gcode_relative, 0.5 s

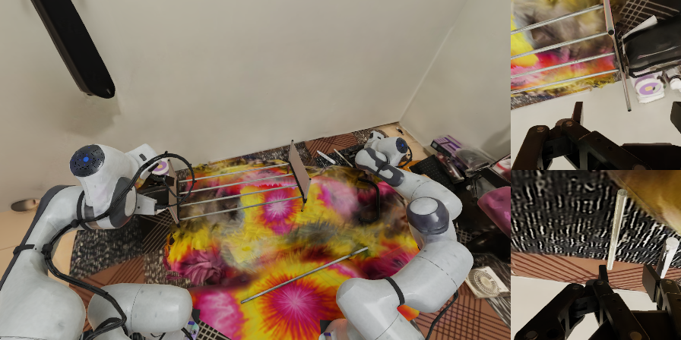R 847 -430 65, 55 33 -77, -55 83 -4, 40. L 353 364 391, 48 1 -88, 0 100 1, 88. Camera -117 6 1064, 63 4 -77, 7 -100 0

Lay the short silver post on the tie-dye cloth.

T1 G91 G1 X7.6 Y-1.2 Z-36.5 A0.0 B0.1 C0.2 S39.6
